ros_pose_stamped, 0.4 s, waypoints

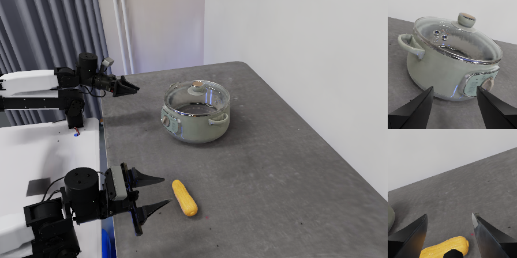R 249 -251 162, 97 15 -17, 8 -92 -39, 48. L 236 252 151, 92 -32 -23, -24 -92 32, 48. Camera 199 -708 692, 21 77 -61, 97 -26 0
right_pose: {position: {x: 0.2490, y: -0.2510, z: 0.1619}, orientation: {x: -0.757, y: 0.098, z: -0.620, w: 0.180}}
right_gripper: {position: 0.0478}
left_pose: {position: {x: 0.2355, y: 0.2522, z: 0.1505}, orientation: {x: 0.786, y: 0.001, z: 0.585, w: 0.202}}
left_gripper: {position: 0.0477}

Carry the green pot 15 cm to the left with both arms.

right_pose: {position: {x: 0.3308, y: -0.1355, z: 0.1587}, orientation: {x: -0.720, y: 0.224, z: -0.544, w: 0.367}}
right_gripper: {position: 0.0444}
left_pose: {position: {x: 0.2856, y: 0.2884, z: 0.1466}, orientation: {x: 0.781, y: 0.143, z: 0.506, w: 0.336}}
left_gripper: {position: 0.0438}
